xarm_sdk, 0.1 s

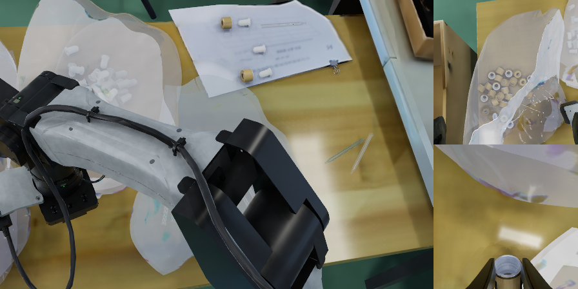R 257 67 34, 0 -1 -100, 93 37 -1, 20. L 279 291 314, 50 0 -87, -1 -100 0, 98. Camera 9 -5 707, 44 -20 -88, -9 -98 18
right.set_servo_cartesian([257.3, 66.5, 33.6, -179.7, 0.7, 111.7])
right.set_gripper_position(174)
left.set_servo_cartesian([278.7, 291.4, 313.6, 179.9, -29.7, -0.4])
left.set_gripper_position(848)

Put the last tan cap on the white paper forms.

right.set_servo_cartesian([268.1, 48.7, 100.5, -181.7, -0.7, 103.7])
right.set_gripper_position(123)
left.set_servo_cartesian([278.6, 291.3, 313.7, 179.8, -29.7, -0.3])
left.set_gripper_position(850)
